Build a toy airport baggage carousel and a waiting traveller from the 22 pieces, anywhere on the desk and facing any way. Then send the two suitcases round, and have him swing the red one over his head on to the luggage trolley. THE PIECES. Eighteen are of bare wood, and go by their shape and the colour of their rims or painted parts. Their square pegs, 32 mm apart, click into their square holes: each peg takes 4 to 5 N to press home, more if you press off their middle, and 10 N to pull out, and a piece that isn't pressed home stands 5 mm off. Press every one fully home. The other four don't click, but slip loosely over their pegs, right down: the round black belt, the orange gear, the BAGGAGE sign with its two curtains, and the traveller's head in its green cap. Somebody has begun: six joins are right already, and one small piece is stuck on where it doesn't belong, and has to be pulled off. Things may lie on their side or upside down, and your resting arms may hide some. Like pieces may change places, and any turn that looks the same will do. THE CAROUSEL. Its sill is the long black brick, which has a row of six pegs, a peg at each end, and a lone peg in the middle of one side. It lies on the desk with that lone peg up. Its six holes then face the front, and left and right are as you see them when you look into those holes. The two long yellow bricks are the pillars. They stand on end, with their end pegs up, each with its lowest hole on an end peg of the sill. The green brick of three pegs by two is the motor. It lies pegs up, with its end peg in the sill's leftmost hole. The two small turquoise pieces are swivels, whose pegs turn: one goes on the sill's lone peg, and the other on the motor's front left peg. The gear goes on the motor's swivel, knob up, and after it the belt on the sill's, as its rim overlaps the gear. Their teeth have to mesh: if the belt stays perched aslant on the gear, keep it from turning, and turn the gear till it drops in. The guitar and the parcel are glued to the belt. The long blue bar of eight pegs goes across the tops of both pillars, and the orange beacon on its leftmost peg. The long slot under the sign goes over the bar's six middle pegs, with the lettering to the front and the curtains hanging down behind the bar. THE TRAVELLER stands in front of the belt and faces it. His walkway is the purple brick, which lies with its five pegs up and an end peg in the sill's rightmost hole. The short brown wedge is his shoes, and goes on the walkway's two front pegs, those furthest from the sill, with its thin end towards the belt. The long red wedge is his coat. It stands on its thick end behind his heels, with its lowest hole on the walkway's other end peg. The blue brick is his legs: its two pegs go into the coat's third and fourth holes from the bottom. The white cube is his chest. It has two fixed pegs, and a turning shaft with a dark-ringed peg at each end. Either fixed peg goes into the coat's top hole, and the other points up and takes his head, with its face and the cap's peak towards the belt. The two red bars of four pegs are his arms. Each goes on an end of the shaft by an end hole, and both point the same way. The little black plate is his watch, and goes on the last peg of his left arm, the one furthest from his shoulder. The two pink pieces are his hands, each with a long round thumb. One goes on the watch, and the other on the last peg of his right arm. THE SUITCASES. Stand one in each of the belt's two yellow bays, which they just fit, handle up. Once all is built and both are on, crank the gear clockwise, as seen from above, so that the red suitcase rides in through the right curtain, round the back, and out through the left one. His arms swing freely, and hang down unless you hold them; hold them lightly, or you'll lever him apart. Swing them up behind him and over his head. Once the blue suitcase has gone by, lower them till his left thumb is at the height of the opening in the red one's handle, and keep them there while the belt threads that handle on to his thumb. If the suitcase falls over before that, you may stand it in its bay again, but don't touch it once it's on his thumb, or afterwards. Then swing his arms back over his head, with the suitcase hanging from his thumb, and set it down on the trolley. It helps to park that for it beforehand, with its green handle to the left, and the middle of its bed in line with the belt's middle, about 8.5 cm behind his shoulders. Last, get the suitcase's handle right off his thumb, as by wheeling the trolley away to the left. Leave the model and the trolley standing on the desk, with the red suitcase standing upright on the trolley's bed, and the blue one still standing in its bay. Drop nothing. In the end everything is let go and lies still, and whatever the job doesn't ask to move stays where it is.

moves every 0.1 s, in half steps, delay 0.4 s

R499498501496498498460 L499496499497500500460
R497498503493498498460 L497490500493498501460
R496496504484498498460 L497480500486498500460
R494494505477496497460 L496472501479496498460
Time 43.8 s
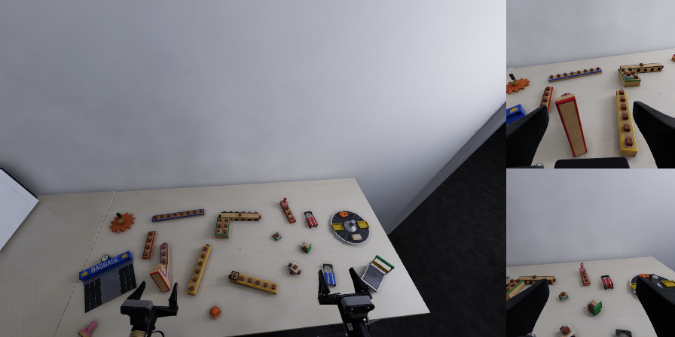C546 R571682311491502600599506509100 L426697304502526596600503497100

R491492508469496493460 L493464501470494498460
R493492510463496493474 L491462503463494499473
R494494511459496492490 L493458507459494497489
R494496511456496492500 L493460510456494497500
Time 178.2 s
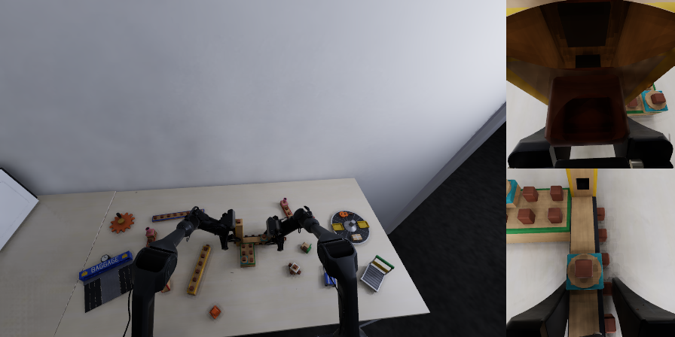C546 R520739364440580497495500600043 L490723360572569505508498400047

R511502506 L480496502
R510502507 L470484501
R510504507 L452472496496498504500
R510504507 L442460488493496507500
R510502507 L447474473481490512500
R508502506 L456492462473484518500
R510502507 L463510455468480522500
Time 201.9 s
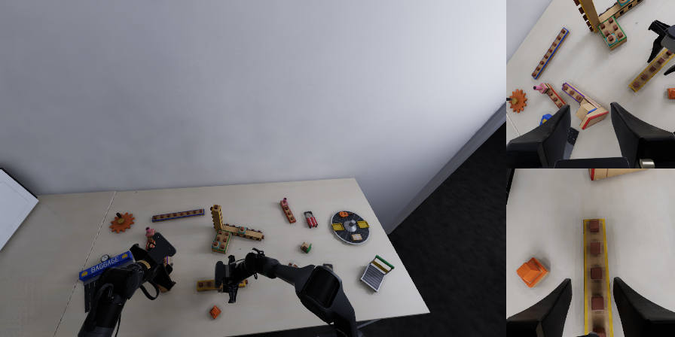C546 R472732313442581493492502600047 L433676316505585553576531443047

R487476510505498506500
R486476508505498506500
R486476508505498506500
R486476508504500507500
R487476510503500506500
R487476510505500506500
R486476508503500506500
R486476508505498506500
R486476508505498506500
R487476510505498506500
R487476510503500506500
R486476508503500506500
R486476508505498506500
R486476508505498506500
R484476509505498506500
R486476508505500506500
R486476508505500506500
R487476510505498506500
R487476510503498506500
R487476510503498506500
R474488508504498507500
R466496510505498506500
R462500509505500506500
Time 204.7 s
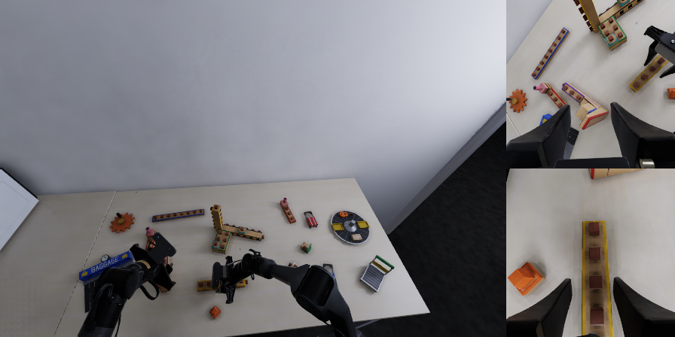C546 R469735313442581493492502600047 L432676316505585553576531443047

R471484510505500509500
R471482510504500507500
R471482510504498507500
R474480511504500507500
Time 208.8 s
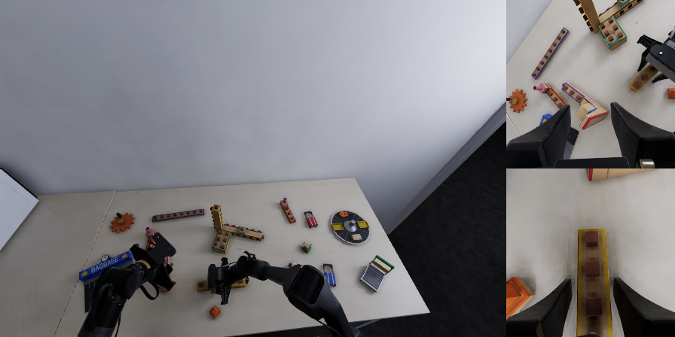C546 R464738314440580495492501600047 L432676316505585553576531443047

R486478508505500506488
R486478508504500504488
R487476507503498506488
R488462508503498506490
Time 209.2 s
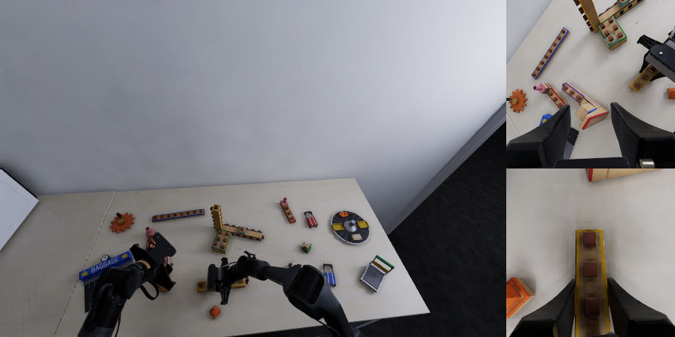C546 R464738314440580495492501600031 L432676316505585553576531443047

R488446508503498506490
R492434515500506506490
R498422518496512507490
R506424527486522508490
R513430534480530508490
R522440537477536508490
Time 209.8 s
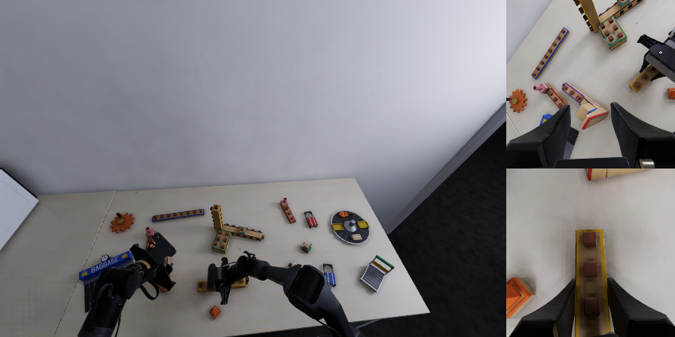C546 R465737314442581495493501600031 L432676316505585553576531443047

R524444535474538508490
R526448530474536508490
R527450529474536508490
R526450528473538509490
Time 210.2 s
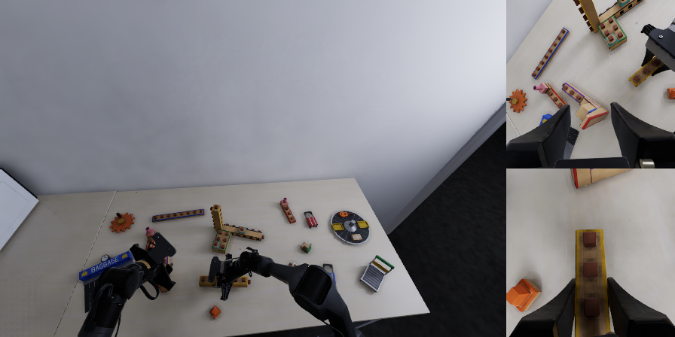C546 R468732317441581495509512599031 L432676316505585553576531443047

R526450528473538509490
R525450526473538509490 L510506510501502499532
R525450526473538509490 L519510520503502494532
R526450525473538509490 L533520538506502489518
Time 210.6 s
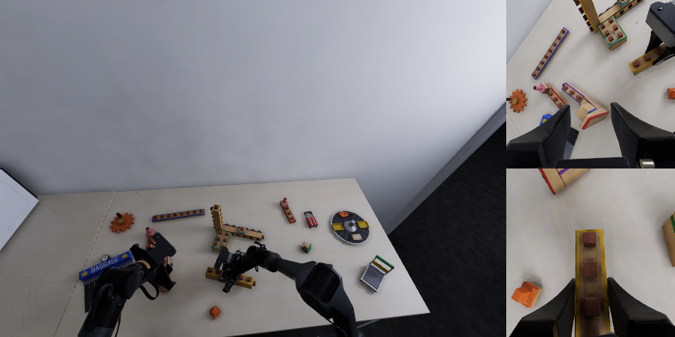C546 R474729321441580496529526592031 L432676316505585553576531443047

R526450525471540510490 L545532551505502485500
R523452522474536511490 L556546557506502480500
R521454519477532511490 L563550558505500476500
R515454516481526509490 L561548553503500477500
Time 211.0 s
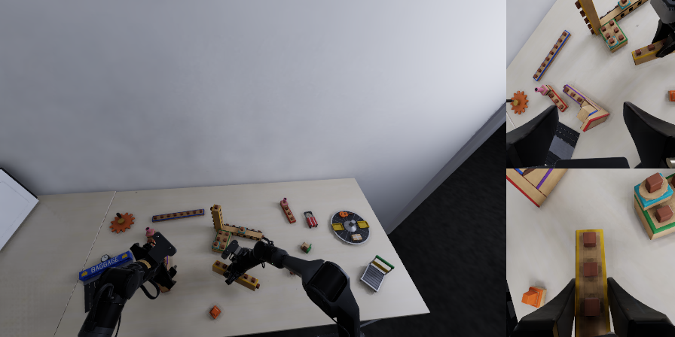C546 R480727324440580497548540578031 L434676318506583556576532444078

R515454516483524508490 L561548550503498477500
R515456516483526508490 L564552547505496476500
R515458516484524509490 L562554546505494476500
R518458516484524509490 L565558543505494473500
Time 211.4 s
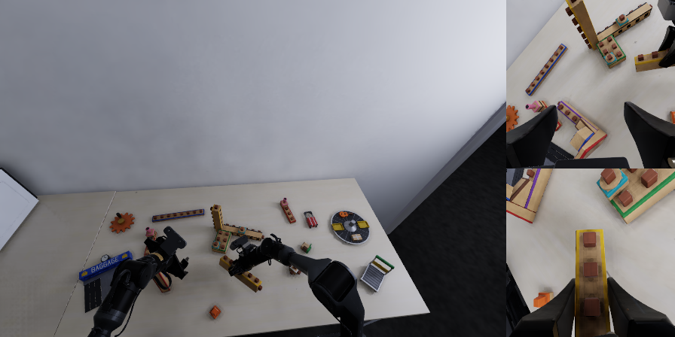C546 R485726327438579497562550560031 L442683327514580558578527444079

R518458516483524511490 L565558540504492472500
R515456516483524511490 L563558534502492473500
R517456515483526511490 L557564531504488475500
R518456513481528509490 L553570530506484475500
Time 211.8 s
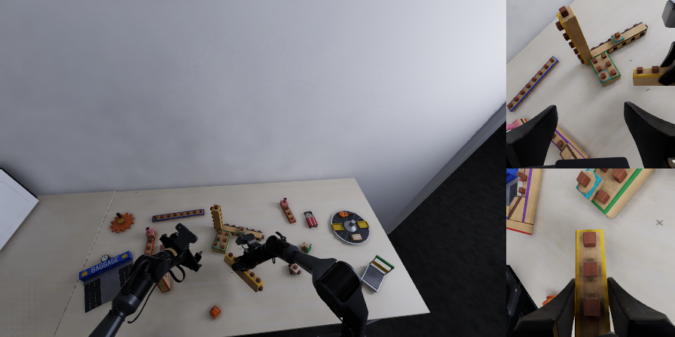C546 R489724328438578498569556545031 L451691335522576561582520446079

R515458513484526509490 L545562524505484479500
R517458515481528509490 L540566520506482478500
R518458516478530512490 L539572515506480478500
R514458515484522512490 L528558509505484482500
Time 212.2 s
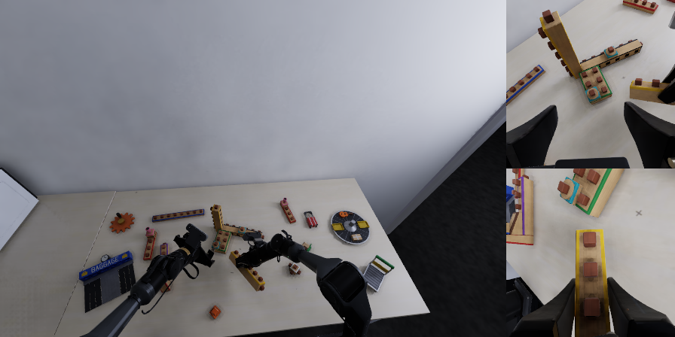C546 R493723330437577499574561528031 L460701341529571564586510450079

R515458513483524511490 L518560505506482483500
R519456515480528511490 L516566502509480483500
R524456516476534512490 L507574496513476485500
R525458518474536513490 L496572493516474488500
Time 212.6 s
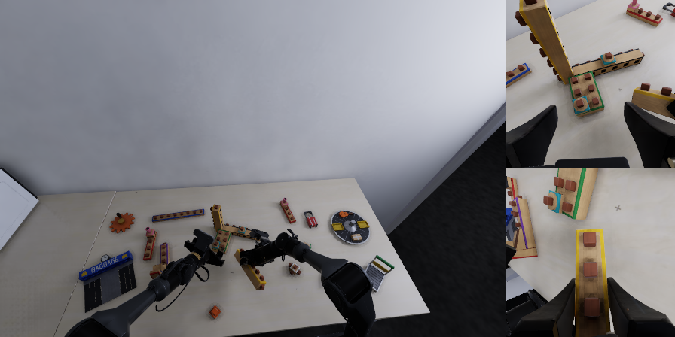C546 R497722331435576500576564508031 L467711344530566569591502458079

R525458518474536513490 L485556490517476492500
R522458518474536513490 L481546488519478493500
R522458518474536513490 L483536494516484496500
R522458518473536515490 L486530502514488498500
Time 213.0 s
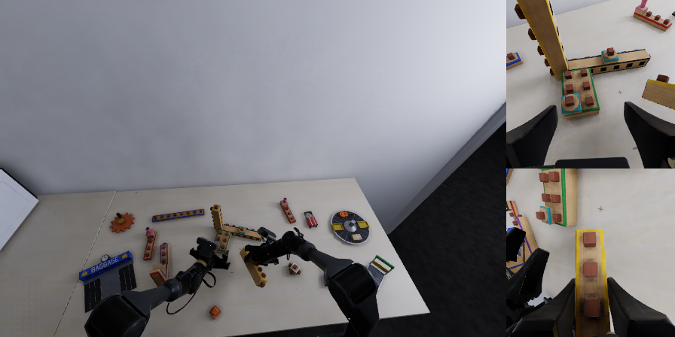C546 R501720333434575501574565486031 L469722344527559576595498468079

R523458519473536515490 L491524511509492497500
R522458520473536515490 L495520515504494499500
R522460520473536515490 L497512511
R522462520473536515490 L500504508
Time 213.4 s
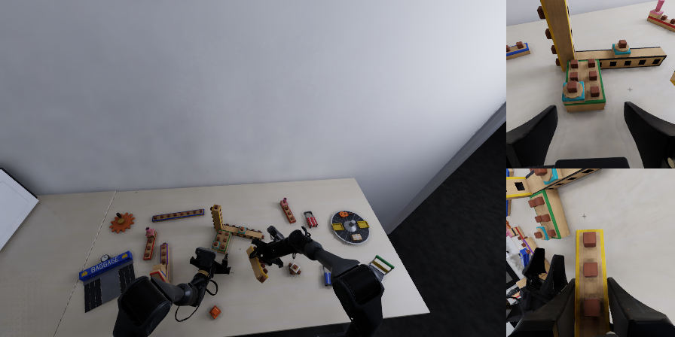C546 R506719335432573503567563460031 L467729343521552583597498476079

R521462522473536515490
R520462525473536515490
R520464527473536515490 L496502501
R520464530473536515490 L496502501
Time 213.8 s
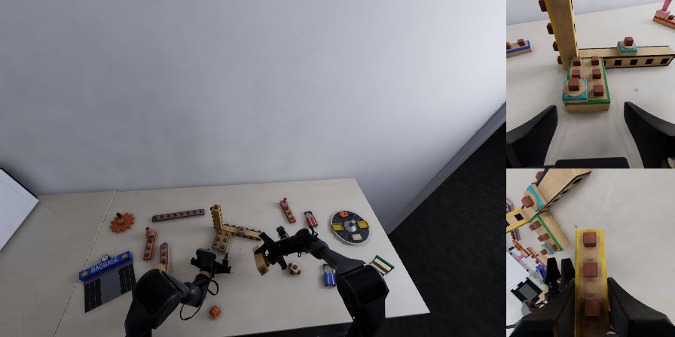C546 R511718337430572505553556437031 L467731345520551584597498478079

R519466535473534518490
R519470537473534518490
R518474546473534518490
R520478550473534518490
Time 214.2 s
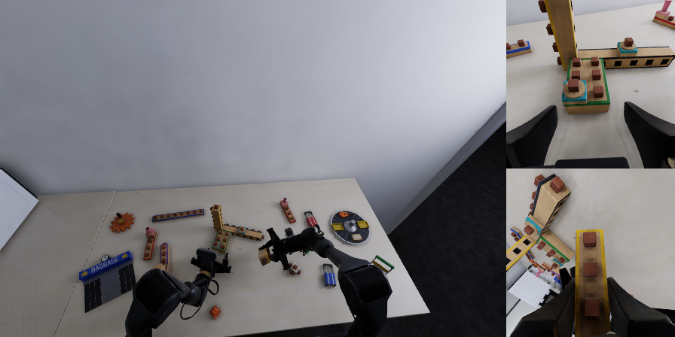C546 R515717340429570508536545418031 L467731345520551584598498478079

R519482559473534518490
R519486564473534518490
R521488566473534518490
R524490566473534518490
